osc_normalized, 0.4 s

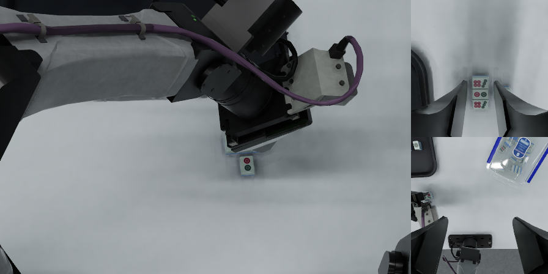R 271 -275 314, 49 0 -87, -1 -100 0, 87. L 220 -83 38, 5 -56 -83, -100 -8 -1, 34. Camera -114 -1 717, 43 -1 -90, 0 -100 1

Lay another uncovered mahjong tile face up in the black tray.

[0.000, 0.000, 0.000, 0.000, 0.000, 0.000, -1.00, 0.000, 0.000, -0.038, 0.000, 0.000, 0.000, 0.18]
